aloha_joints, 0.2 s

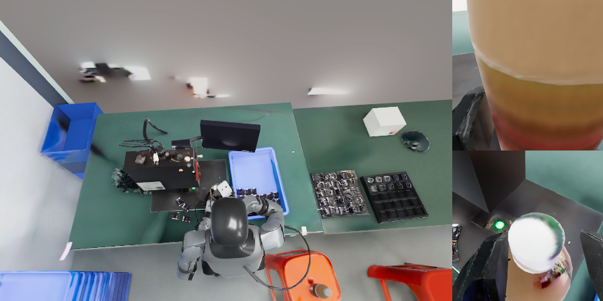R joints -46 -19 41 -44 89 53 -79, 247 52 178, 74 51 -45, 57 -82 1, 50. L joints 18 20 -25 -23 -3 -3 7, 244 53 73, 93 -36 -12, -36 -93 0, 71. Camera -112 22 1204, 47 -2 -88, -5 -100 -1
[0.309, 0.347, -0.431, -0.402, -0.053, -0.048, 0.128, 0.89, -0.801, -0.332, 0.713, -0.761, 1.558, 0.921, -1.373, 0.63]

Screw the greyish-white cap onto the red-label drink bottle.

[0.309, 0.347, -0.435, -0.402, -0.051, -0.047, 0.134, 0.38, -0.802, -0.334, 0.706, -0.768, 1.556, 0.916, -1.347, 0.65]
